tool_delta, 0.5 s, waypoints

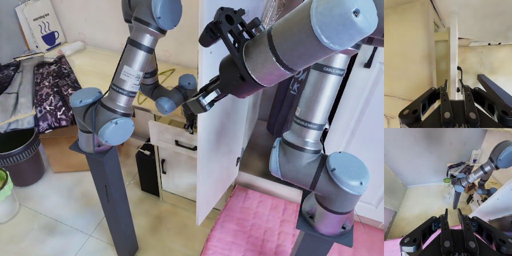R 3 346 483, -59 71 39, 55 0 84, 30. L 5 970 1129, 7 98 17, -39 18 -90, 35. Camera 974, 0 65 76, 100 0 0

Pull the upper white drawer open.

R500500500500500500499 L499508534499500500499
